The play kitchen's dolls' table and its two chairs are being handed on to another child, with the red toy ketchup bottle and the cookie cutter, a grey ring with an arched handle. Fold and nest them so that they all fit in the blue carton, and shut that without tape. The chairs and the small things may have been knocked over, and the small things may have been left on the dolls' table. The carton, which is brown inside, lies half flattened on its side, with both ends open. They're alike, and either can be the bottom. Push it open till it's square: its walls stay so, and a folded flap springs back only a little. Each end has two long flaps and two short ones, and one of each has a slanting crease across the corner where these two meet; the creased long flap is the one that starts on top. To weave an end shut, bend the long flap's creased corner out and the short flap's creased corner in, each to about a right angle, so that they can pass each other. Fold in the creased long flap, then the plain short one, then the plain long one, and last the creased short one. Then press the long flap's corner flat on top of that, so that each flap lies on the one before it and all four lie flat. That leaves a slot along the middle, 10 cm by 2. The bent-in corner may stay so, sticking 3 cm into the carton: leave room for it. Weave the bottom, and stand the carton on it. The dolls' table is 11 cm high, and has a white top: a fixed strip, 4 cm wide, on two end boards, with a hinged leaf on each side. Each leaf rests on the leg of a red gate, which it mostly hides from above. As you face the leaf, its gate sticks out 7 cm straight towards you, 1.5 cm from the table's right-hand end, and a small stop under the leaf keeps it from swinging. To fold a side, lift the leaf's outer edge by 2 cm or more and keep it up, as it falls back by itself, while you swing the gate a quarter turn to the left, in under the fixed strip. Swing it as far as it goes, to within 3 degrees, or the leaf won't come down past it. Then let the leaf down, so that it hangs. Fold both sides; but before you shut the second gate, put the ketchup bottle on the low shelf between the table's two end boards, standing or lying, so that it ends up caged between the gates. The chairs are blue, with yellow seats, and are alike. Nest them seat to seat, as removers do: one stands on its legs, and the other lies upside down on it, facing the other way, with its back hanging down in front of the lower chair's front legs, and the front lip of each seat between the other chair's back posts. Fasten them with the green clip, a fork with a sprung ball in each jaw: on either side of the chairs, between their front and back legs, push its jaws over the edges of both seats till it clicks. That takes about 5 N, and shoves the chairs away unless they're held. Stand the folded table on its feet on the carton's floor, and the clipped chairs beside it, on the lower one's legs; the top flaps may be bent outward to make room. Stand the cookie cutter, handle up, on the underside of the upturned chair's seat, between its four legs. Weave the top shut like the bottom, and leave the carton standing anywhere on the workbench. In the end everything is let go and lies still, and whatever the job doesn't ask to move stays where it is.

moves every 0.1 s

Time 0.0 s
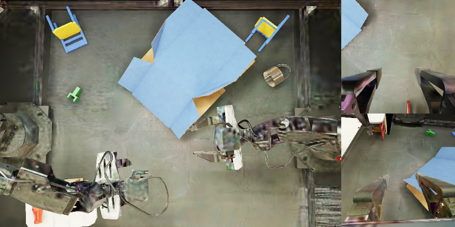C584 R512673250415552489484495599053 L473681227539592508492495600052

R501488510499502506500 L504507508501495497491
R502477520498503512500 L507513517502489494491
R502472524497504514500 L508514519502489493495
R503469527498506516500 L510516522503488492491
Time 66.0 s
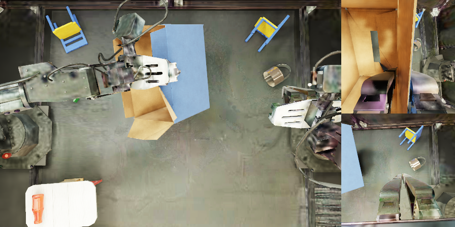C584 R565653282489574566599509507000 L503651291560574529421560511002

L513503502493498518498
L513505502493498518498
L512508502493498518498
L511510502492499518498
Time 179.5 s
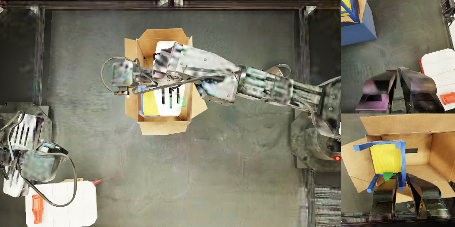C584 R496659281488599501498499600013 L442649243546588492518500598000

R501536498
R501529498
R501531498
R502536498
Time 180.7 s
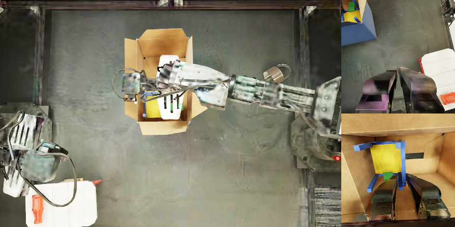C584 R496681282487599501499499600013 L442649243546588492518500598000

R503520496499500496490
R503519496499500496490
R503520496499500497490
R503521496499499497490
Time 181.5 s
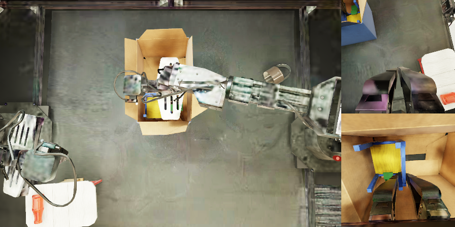C584 R496685282487599501499499600013 L442649243546588492518500598000

R503514496499500496490
R503513496499499497490
R502511496499499497490
R502509496
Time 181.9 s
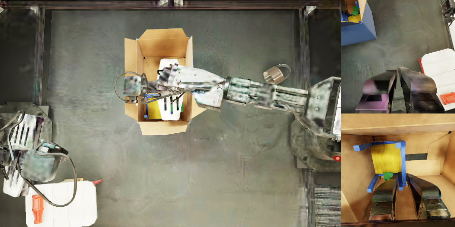C584 R496687281489599501498499600013 L442649243546588492518500598000

R501506497
R501503499
hold
hold
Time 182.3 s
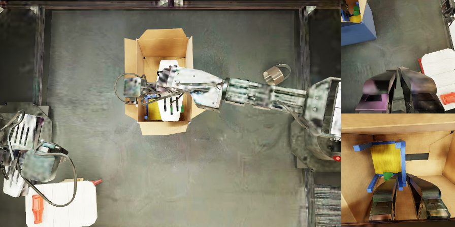C584 R497688281489599500498499600013 L442649243546588492518500598000

R501501500500500500518
R501501500500500500518
R501501500500500500513
hold
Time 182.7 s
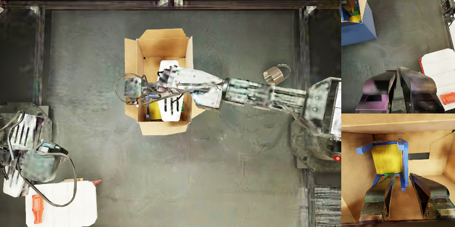C584 R497688281490599500498500600029 L442649243546588492518500598000

hold
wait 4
R502480501
R504460499
R503442500
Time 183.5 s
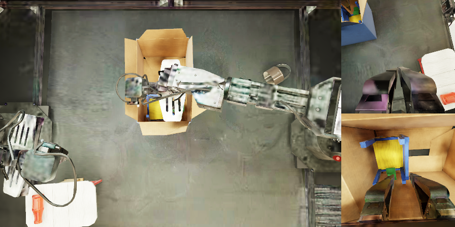C584 R499683280492600499498500600029 L442649243546588492518500598000

R501434501501500503500
R503434502500503503500
R505434503499505503500
R509434505496512505500
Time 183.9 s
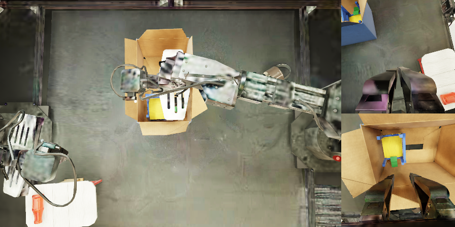C584 R500664279492600498501502600029 L442649243546588492518500598000

R512434506493517506500
R518441509491520507500
R523449509491521507500
R530462510491520507500
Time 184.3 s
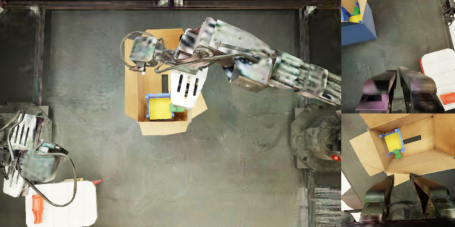C584 R507646281485598490523513596029 L442649243546588492518500598000

R535473510491519506500
R529485508494514504500
R530493509494513504500
R534497508493514504500
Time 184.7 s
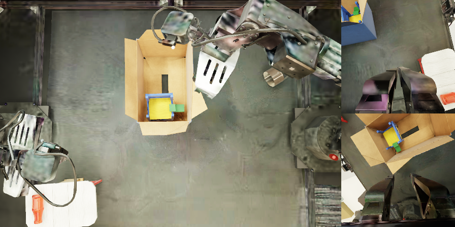C584 R518641284478596485538523590029 L442649243546588492518500598000

R534498509494514503500
R536498511494515503500
R538499509492515503500
R534499508493514503500
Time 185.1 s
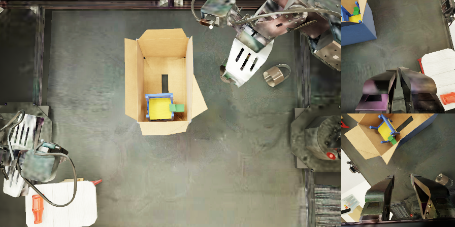C584 R530641287471594482551531580029 L442649243546588492518500598000

R535500510493515503500
R536501509492515503500
R534500508493514503500
R535500509493515503500
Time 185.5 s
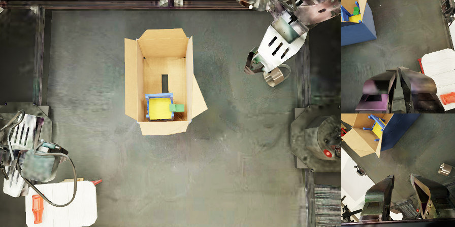C584 R543640290464591480563539567029 L442649243546588492518500598000

R537501508492515503500
R534502508492514503500
R535502510492514503500
R536502509491514503500
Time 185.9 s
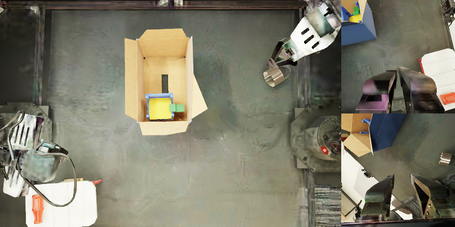C584 R555640293457588479571547552029 L442649243546588492518500598000

R533502508492513503500
R534502509492513503500
R536502508491514503500
R533502509491513503500
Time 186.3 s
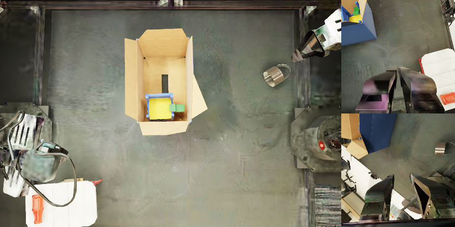C584 R568640296451585480577553535029 L442649243546588492518500598000

R534502509491513503500
R536503508491514504500
R532503508492513504500
R532508508491515504505
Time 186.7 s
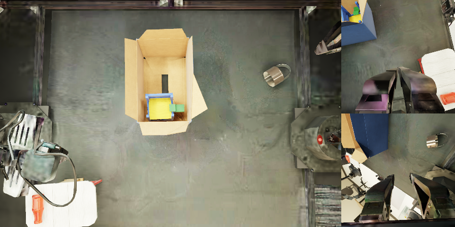C584 R580640298444581481580558517030 L442649243546588492518500598000

R533513508489516504505
R524511507492512504500
R520518506491513504500
R518526506490515505500
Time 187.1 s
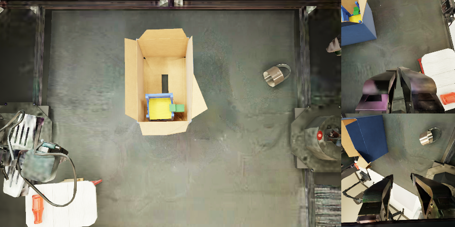C584 R589645300439578484579562498034 L442649243546588492518500598000

R518535506489518505500
R514540505489518506500
R508533504492513505500
R505534503492512505500
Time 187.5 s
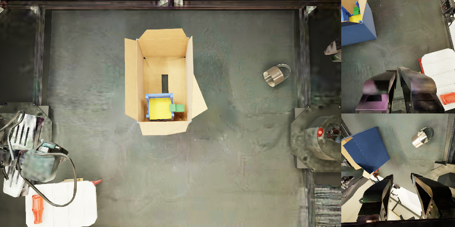C584 R593657301433573489573564477034 L442649243546588492518500598000

R504538503492513505500
R503536502492513505500
R504536502492514504500
R503539502491514505500
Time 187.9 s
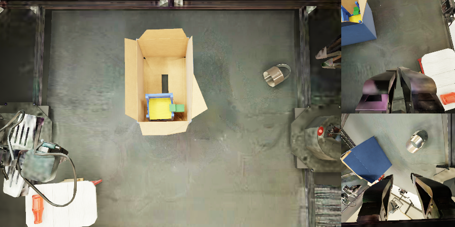C584 R594669302429570494566564460034 L442649243546588492518500598000

R503537502492513505500
R504538502491514505500
R503537501492514505500
R503535500492513504500
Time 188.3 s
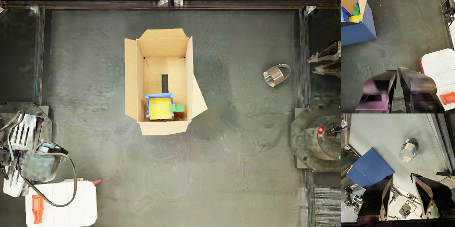C584 R595682303426567501556562445034 L442649243546588492518500598000

R501523500494509504500
R501519499495507503500
R501518499495507504500
R501518499495507503500
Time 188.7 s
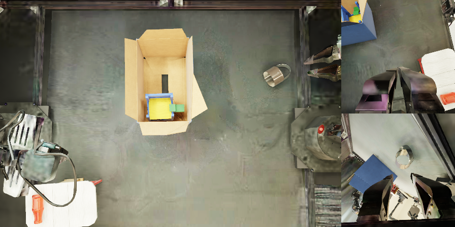C584 R596688303425566504550560438034 L442649243546588492518500598000

R501516499496506503500
R500513499496504503500
R500512498496504503500
R500511498497504503500
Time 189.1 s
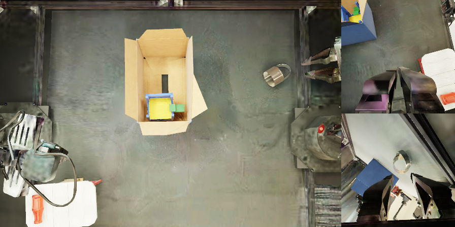C584 R596693303425565507546559434034 L442649243546588492518500598000

R500510498497504503500
R500510498496504503500
R500508498497503502500
R499505497497501502500
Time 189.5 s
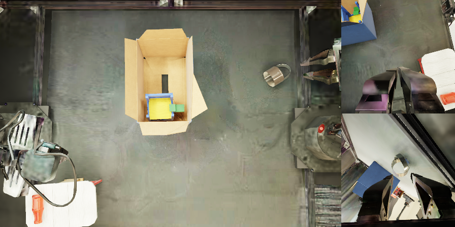C584 R596695304424565508543559431034 L442649243546588492518500598000

R499503497498501502500
R499502497
R499502497
R499502497498500502500
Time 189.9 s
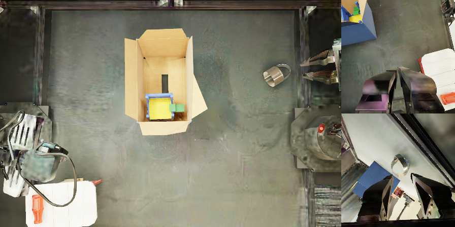C584 R596696303424565508543558431034 L442649243546588492518500598000

R499501498
hold
hold
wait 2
R493505499501504495505
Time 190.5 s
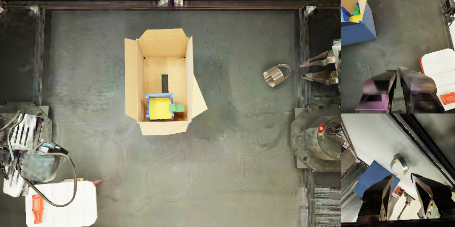C584 R596696303424564508542558430035 L442649243546588492518500598000

R487510500502508490505
R483513501503510486508
R480514501502510485506
R483513502502507490500
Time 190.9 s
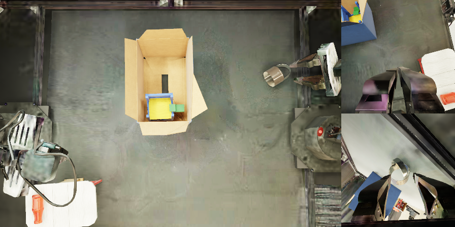C584 R590700303436575517542553427043 L442649243546588492518500598000

R486513503502504495500
R489513504
R490512504
R492509503
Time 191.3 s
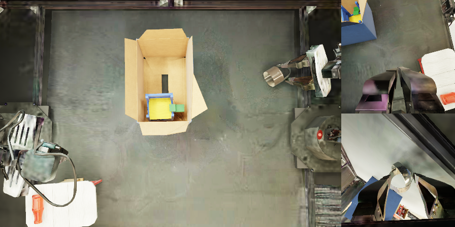C584 R586705304438576520541553426043 L442649243546588492518500598000

R496505502
R498502501
hold
hold
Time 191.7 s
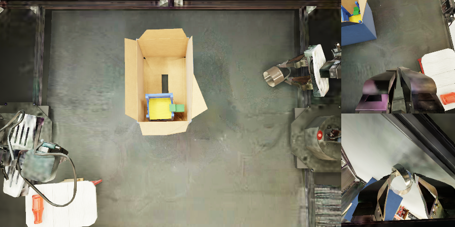C584 R586705304438576521541553426043 L442649243546588492518500598000

R498500501
R497499502
R497497504500499500492
R498497505500500500492
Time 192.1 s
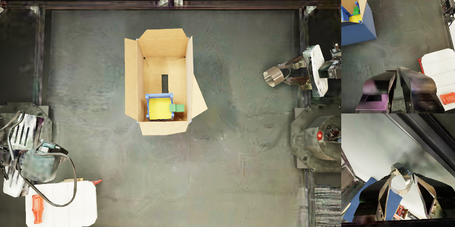C584 R585705304438576519542553426038 L442649243546588492518500598000

R499496508501500499491
R498495509501500499495
R498494509501500500492
R499494509501500500494
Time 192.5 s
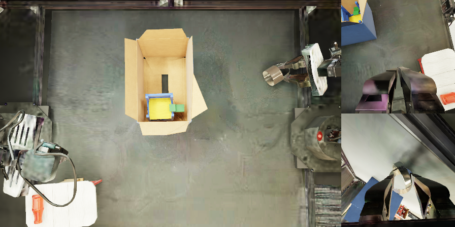C584 R584705305438577519542552425028 L442649243546588492518500598000

R499494510502500500492
R498494510502499500495
R499495509
R500496507
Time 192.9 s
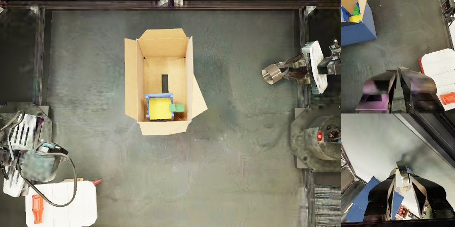C584 R584704306438576519542552426023 L442649243546588492518500598000

R500496506501501500477
R500497505501500499477
R500497505501500499490
R500497504502500500490
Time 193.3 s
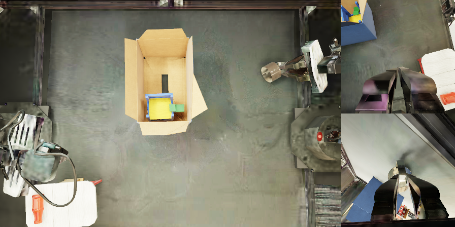C584 R584704306438577519542552426010 L442649243546588492518500598000

R500498503501500500491
R501499502
R501499502
hold
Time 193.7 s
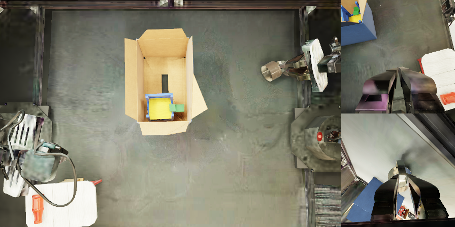C584 R584703307439576519542553426010 L442649243546588492518500598000

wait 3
R499486500504497500491
R496473499508494500491
R494473499513489500491
R493480499515486500491
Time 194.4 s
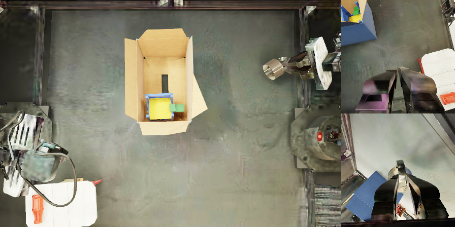C584 R582696307437574522549560437010 L442649243546588492518500598000

R492486498516485501491
R492488499517486501491
R491490498517486501491
R491492496516486501491
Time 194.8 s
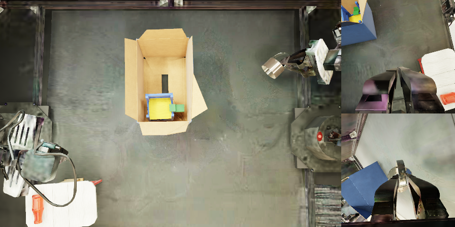C584 R580691308432568526558572463010 L442649243546588492518500598000

R490494495515486501491
R490495494514486501491
R489496494514486502491
R488497493515486502491
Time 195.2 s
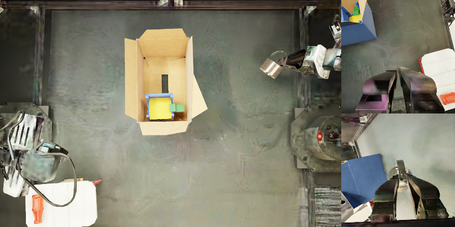C584 R577688307426562527562578490010 L442649243546588492518500598000

R487498494515486502491
R487499493514486501491
R486499492514485501491
R485500492514485502491
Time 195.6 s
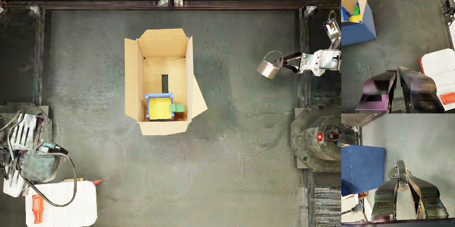C584 R573686307421556526561577519010 L442649243546588492518500598000

R485501492514485502491
R485502492514485502491
R484503492514485502491
R484504492514485501491
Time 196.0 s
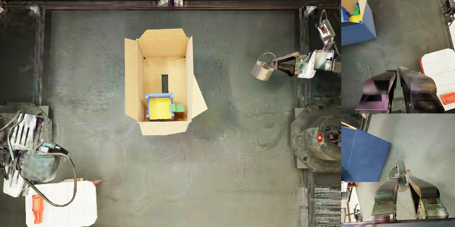C584 R568686306416550521554571546010 L442649243546588492518500598000

R485504492514485501491
R486504492515485502491
R487504494515485502491
R486504495515485502491
